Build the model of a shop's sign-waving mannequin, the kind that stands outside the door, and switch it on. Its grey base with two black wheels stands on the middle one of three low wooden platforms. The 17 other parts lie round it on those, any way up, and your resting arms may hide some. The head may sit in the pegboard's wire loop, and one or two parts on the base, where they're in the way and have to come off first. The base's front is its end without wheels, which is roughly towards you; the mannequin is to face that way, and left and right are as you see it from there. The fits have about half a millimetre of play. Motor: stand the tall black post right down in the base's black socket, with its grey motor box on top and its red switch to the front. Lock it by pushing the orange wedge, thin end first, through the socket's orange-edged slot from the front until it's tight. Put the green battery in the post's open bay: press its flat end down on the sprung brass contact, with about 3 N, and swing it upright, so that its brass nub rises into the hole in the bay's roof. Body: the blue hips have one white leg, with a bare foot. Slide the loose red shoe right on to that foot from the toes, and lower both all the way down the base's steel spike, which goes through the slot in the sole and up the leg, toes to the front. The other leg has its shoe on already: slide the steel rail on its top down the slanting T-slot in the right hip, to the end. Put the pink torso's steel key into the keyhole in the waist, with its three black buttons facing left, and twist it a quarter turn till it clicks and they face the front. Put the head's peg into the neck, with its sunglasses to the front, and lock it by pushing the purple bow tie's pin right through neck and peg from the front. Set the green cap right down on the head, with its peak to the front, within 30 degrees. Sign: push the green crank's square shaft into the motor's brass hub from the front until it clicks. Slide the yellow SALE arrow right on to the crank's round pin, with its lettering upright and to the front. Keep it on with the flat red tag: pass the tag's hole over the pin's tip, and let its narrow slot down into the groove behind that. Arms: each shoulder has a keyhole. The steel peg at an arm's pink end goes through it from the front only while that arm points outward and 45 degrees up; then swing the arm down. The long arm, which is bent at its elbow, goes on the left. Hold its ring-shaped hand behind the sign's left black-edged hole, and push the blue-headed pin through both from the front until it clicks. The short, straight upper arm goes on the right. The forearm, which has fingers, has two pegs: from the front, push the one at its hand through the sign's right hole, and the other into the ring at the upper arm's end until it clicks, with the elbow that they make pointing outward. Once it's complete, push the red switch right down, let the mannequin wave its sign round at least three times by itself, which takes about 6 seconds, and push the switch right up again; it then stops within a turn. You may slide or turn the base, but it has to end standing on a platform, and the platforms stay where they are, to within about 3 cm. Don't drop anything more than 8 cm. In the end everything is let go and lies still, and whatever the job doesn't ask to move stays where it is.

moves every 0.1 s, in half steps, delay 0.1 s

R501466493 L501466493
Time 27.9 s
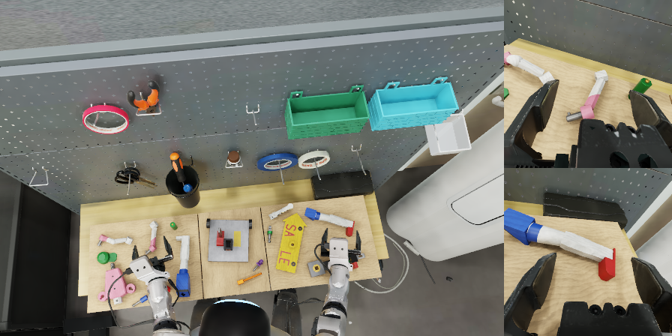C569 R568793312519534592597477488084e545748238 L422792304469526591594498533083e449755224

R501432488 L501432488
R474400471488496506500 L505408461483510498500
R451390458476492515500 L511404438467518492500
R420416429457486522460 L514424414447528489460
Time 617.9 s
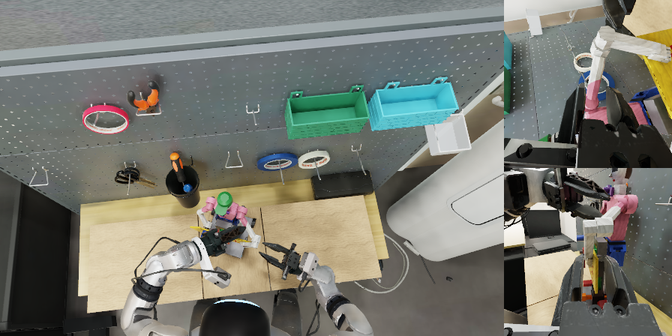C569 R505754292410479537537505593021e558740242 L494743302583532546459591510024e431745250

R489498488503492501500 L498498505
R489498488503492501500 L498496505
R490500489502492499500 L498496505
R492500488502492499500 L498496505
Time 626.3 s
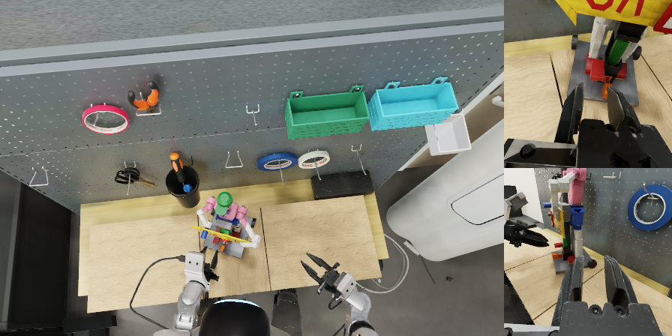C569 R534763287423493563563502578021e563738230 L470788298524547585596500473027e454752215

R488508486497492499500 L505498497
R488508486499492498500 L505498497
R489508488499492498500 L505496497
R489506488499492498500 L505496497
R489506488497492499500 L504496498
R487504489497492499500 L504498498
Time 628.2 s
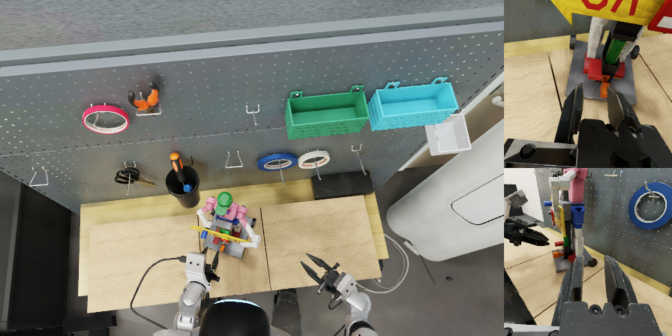C569 R534763287423493563563501578021e563738230 L471788297525547585596500472027e454752214

R488506486497492499500
R489506488497492499500
R488506486497490499500 L506508515
R488506486499490498500 L510516528
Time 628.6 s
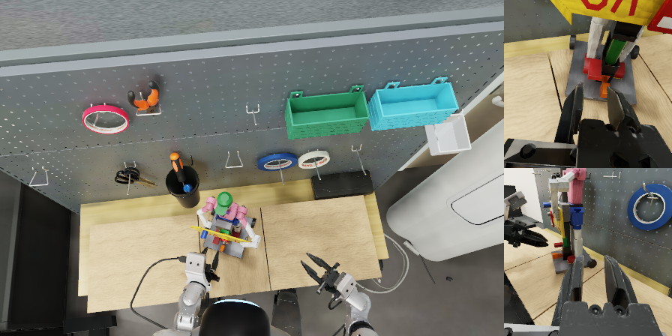C569 R534763287423493563563502578021e563738230 L471788298525547585596500472027e454752215

R489506488499492498500 L508518525
R490506489499492498500 L504520516
R488504490499492498500 L502518517
R487504489499492498500 L501512515
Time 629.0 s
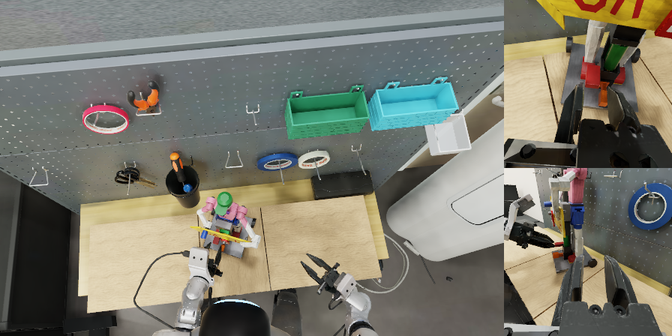C569 R534763287422493563563502578021e563738230 L473790302526547585596500471027e454754218

R487504489499492498500 L499508507
R489504488499492498500 L498504501
R489506488497490499500
R489506488497490499500 L498502501500500500472
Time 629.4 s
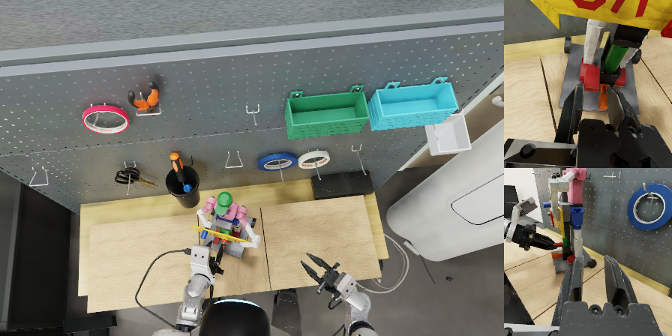C569 R534763287423493563563502578021e563738230 L474791303526547584596499471027e455754220

R489506488497492499500 L496502502500500500472
R490504489499494498500 L503502501499502498483
R490504489499492498500 L503502501499502498483
R489506488499492498500 L503502501499502498483
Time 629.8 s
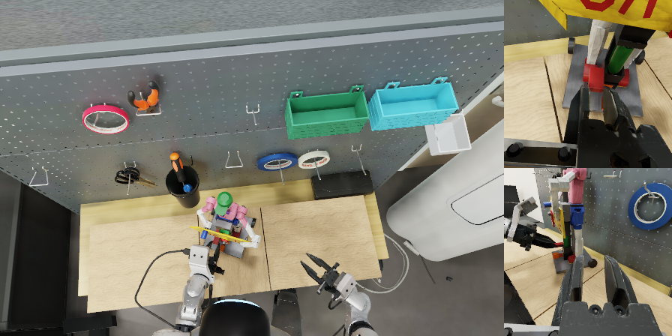C569 R534763287423493563563502578021e563738230 L472791303524547585596500472017e455754220

R489506488499492498500 L501508502
R489506488499492498500 L503516501
R489506488499492498500 L503520501
R489506488499492498500 L503522501
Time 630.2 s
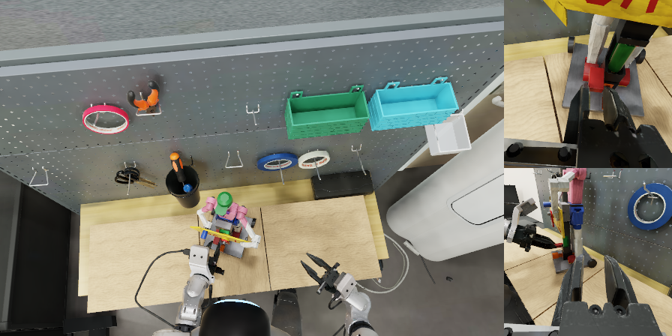C569 R534763287423493563563502578021e563738230 L472792303525547585596500472017e455754220

R489506488499492498500 L501516502
R486506487497492499500 L502510499
R486506487497490499500 L500510500
R489504488497492499500 L500506500496500500514
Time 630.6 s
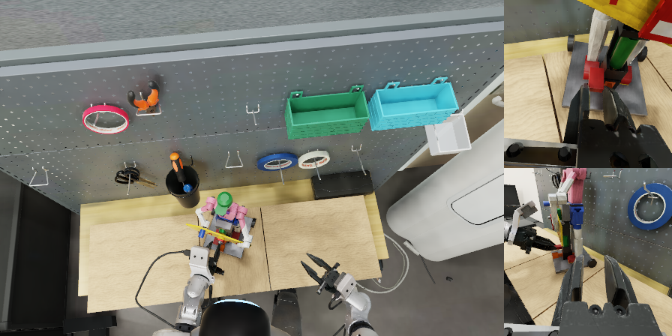C569 R534763287422493563563502578021e563738230 L472793303525546585596501472017e455754221

R490506489497494499500 L502504499496500500512
R491504491499494498500 L500502496496500500510
R491506491499494498500 L499496494
R491506491499494498500 L499500494
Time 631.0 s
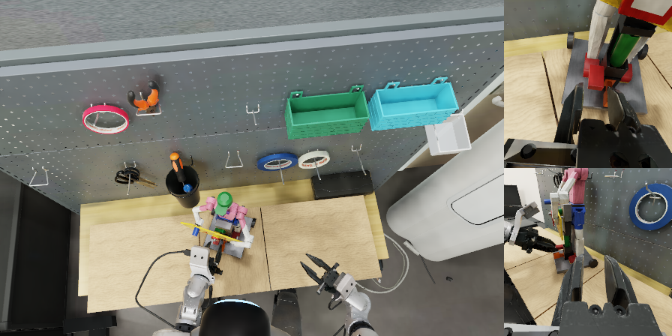C569 R534763287422493562562502578021e563738230 L472794302525547584596500472028e455754220

R493504490499494498500
R491504491499494498500
R491504491497494499500
R491504491497494499500
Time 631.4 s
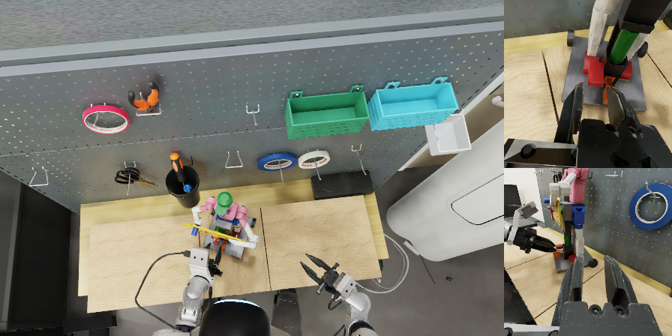C569 R534763287422493562562501578021e563738230 L472794301525548584596500472028e454754220

R491504491497494499500
R493506490497494499500
R493506490499494498500
R493506490499494498500
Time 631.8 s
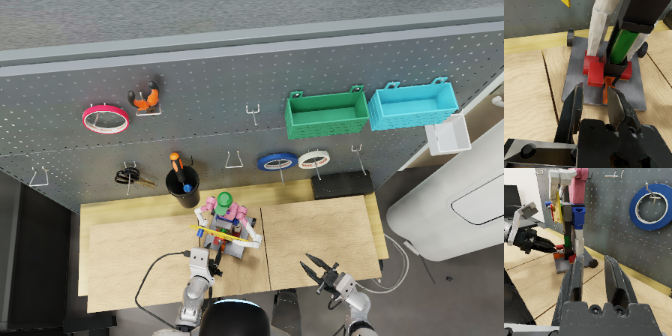C569 R534763287422493562562502578021e563738230 L472794301525548584596500472028e454754220

R493506490499494498500
R494504492499494498500
R492502493
R492502493
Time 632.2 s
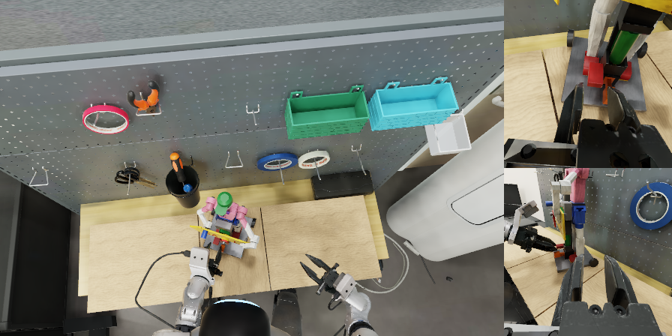C569 R534764286422494562562501578021e563738230 L472794302525548584596500472028e454754220

R492502493
R494504492498494501500
R494504492498494501500
R495504494
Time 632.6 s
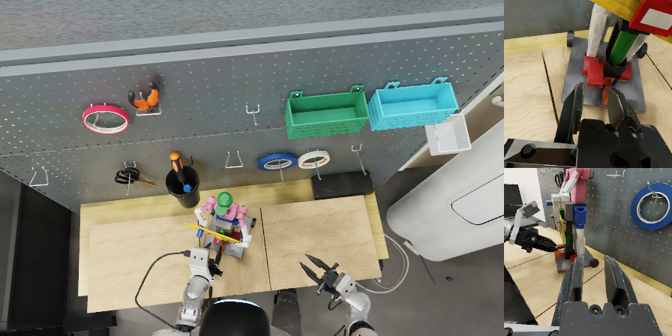C569 R533764286421494561561502579021e563738230 L472794302525548584596500472028e454754220

R496502497
hold
R496502497
R496502497
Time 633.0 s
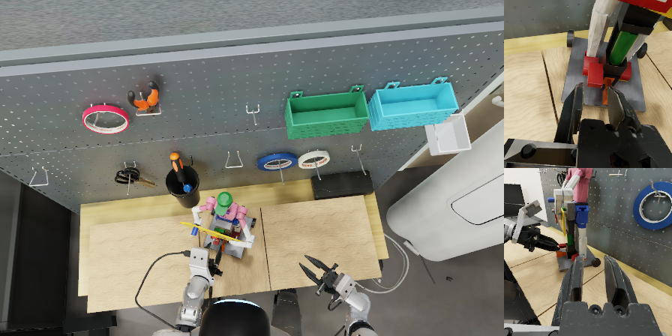C569 R533764286421494561561502580021e563738230 L472794302525548584596500472028e454754220

R496502497
hold
hold
hold
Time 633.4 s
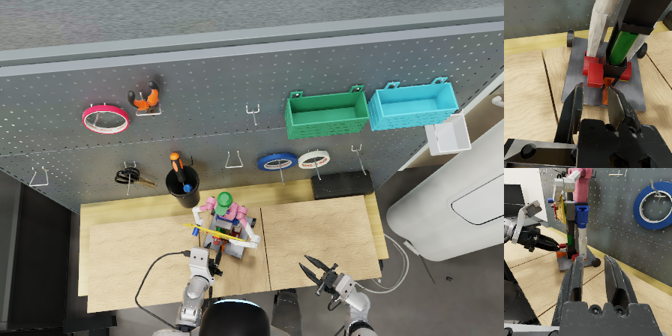C569 R533764286421494560561502580021e563738230 L472794302525548584596500472028e454754220

hold
hold
hold
hold
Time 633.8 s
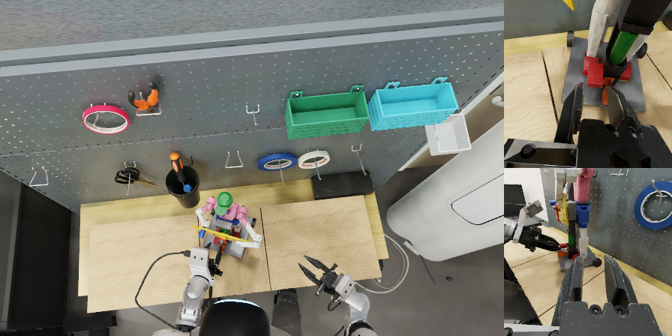C569 R533764285420494560560502580021e563738230 L472794302525548584596500472028e454754220

hold
hold
hold
hold
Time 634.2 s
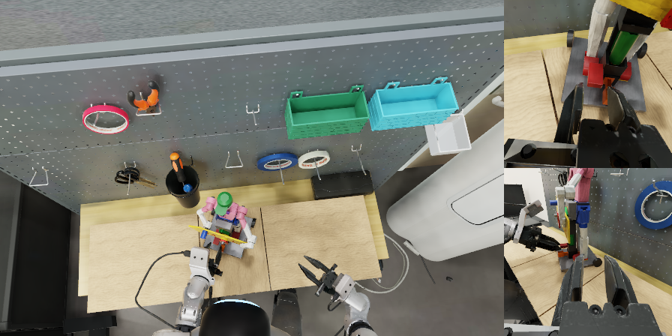C569 R532764285420494560560502580021e563738230 L472794302525548584596500472028e454754220

hold
hold
hold
hold
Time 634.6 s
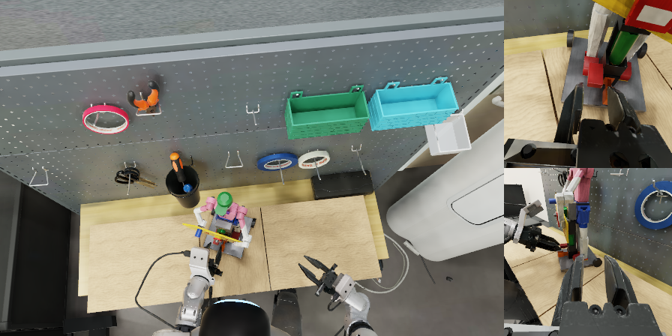C569 R532764285420494560560502580021e563738230 L472794302525548584596500472028e454754220

hold
hold
hold
hold
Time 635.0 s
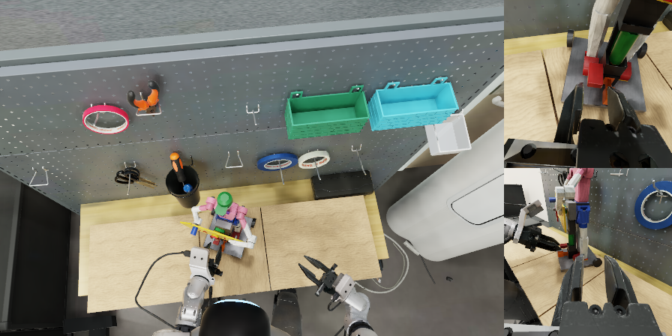C569 R533764285420494560560502580021e563738230 L472794302525548584596500472028e454754220

hold
hold
hold
hold
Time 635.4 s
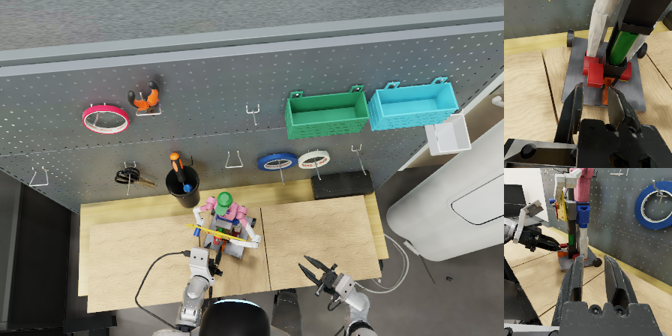C569 R532764285420494560560502580021e563738230 L472794302525548584596500472028e454754220

hold
hold
hold
hold
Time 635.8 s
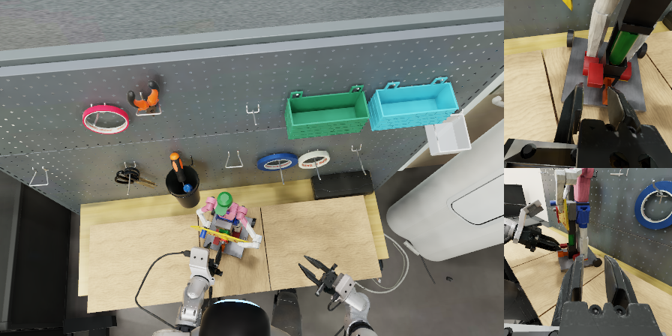C569 R532764285420494560560502580021e563738230 L472794302525548584596500472028e454754220

hold
hold
hold
hold
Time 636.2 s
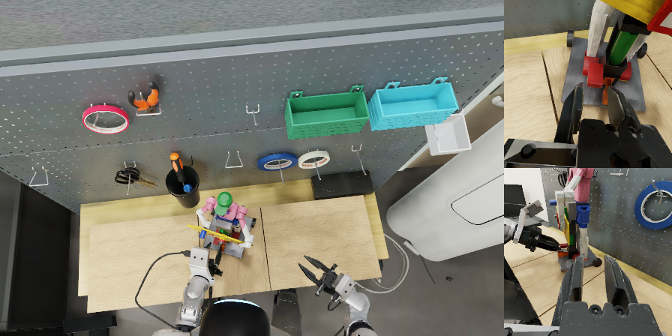C569 R532764285420494560560502580021e563738230 L472794302525548584596500472028e454754220

hold
hold
hold
hold
